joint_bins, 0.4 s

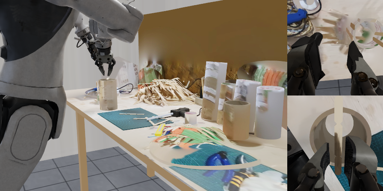R joints -16 -104 2 -74 -27 26 69, 318 250 174, 18 36 -91, 89 -45 0, 17. L joints 47 18 -30 -116 -7 4 -31, 362 468 235, 50 -5 -87, -10 -100 0, 28. Camera -192 -1137 341, 45 88 -19, 89 -46 -2

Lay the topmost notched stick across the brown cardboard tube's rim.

132 156 137 72 122 148 125 40 128 128 128 128 128 128 128 60
